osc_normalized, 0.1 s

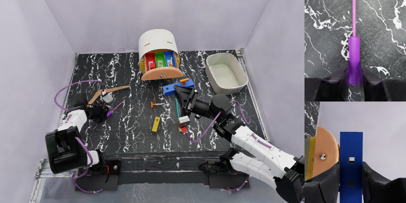R 245 -56 305, 41 91 -1, 0 1 100, 32. L 263 308 39, 47 -41 -78, -68 -73 -3, 16. Camera -178 25 951, 50 2 -86, 0 -100 -3

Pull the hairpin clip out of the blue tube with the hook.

[0.000, 0.000, 0.000, 0.000, 0.000, 0.000, 1.00, -0.001, 0.000, -0.008, 0.000, 0.006, 0.001, 1.00]
